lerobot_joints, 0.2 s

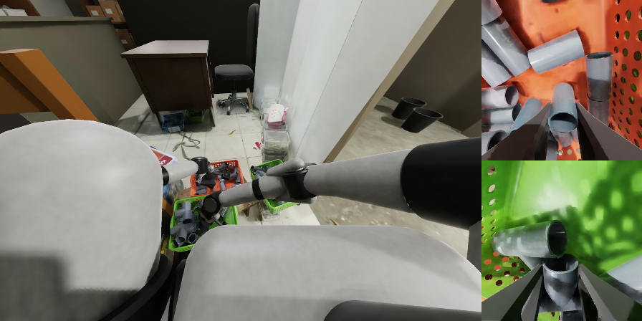R joints -38 -18 -103 -62 -87 -30 -64, 341 183 39, 46 -2 -89, -65 67 -35, 38. L joints -36 41 -61 -83 -19 29 -55, 487 217 54, 2 -2 -100, -100 0 -2, 29. Torso joints 200. Base. Camera 64 60 700, 69 -1 -72, 0 -100 1
{"right_j1.pos": -38.1, "right_j2.pos": -17.9, "right_j3.pos": -102.9, "right_j4.pos": -61.5, "right_j5.pos": -87.4, "right_j6.pos": -30.1, "right_j7.pos": -63.8, "right_grip.pos": 42, "left_j1.pos": -35.7, "left_j2.pos": 40.6, "left_j3.pos": -60.5, "left_j4.pos": -82.8, "left_j5.pos": -19.0, "left_j6.pos": 29.3, "left_j7.pos": -54.5, "left_grip.pos": 32, "t1.pos": 200.0, "forward.pos": 0.0, "left.pos": 0.0, "turn_left.pos": 0.0}

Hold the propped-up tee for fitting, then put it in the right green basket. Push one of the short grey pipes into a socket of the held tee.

{"right_j1.pos": -39.3, "right_j2.pos": -17.0, "right_j3.pos": -102.5, "right_j4.pos": -63.8, "right_j5.pos": -86.1, "right_j6.pos": -30.1, "right_j7.pos": -65.1, "right_grip.pos": 0, "left_j1.pos": -37.1, "left_j2.pos": 42.1, "left_j3.pos": -61.0, "left_j4.pos": -85.3, "left_j5.pos": -18.1, "left_j6.pos": 30.3, "left_j7.pos": -54.6, "left_grip.pos": 0, "t1.pos": 200.0, "forward.pos": -0.1, "left.pos": 0.0, "turn_left.pos": 0.0}
